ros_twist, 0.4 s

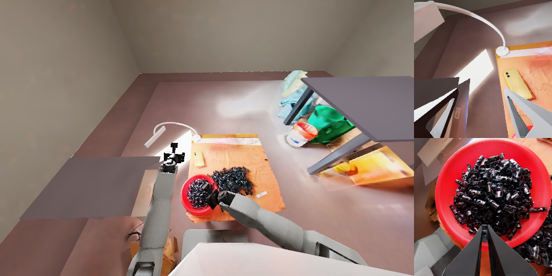R 341 55 71, 20 44 -88, 74 -65 -16, 10. L 607 289 224, 81 9 -58, 1 -99 -15, 89. Base. Camera 160 60 938, 64 1 -77, 0 -100 0

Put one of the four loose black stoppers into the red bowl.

right_twist: {linear: {x: 0.003, y: 0.021, z: -0.017}, angular: {x: 0.01, y: 0.00, z: 0.04}}
right_gripper: {position: 0.000}
left_twist: {linear: {x: 0.000, y: 0.000, z: 0.000}, angular: {x: 0.00, y: 0.00, z: 0.00}}
left_gripper: {position: 0.089}
cmd_vel: {linear: {x: 0.000, y: 0.000}, angular: {z: 0.000}}
